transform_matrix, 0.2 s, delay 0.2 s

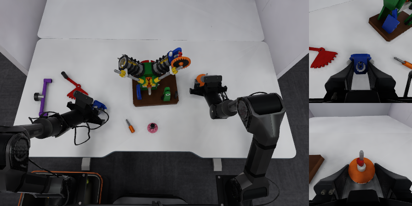R 464 -237 14, 86 8 -50, 9 -100 0, 71. L 306 240 49, 56 -30 -77, -47 -88 0, 32. Camera -1 3 849, 39 -1 -92, 1 -100 2
right matrix: 0.494 0.092 0.865 0.464 0.042 -0.996 0.082 -0.237 0.868 -0.004 -0.496 0.014; gripper: 0.071
left matrix: 0.679 -0.469 0.565 0.306 -0.360 -0.883 -0.301 0.240 0.640 0.001 -0.769 0.049; gripper: 0.032

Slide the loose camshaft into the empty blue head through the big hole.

right matrix: 0.493 0.092 0.865 0.464 0.042 -0.996 0.082 -0.237 0.869 -0.004 -0.494 0.017; gripper: 0.030
left matrix: 0.679 -0.469 0.564 0.306 -0.360 -0.883 -0.301 0.241 0.639 0.001 -0.769 0.051; gripper: 0.000
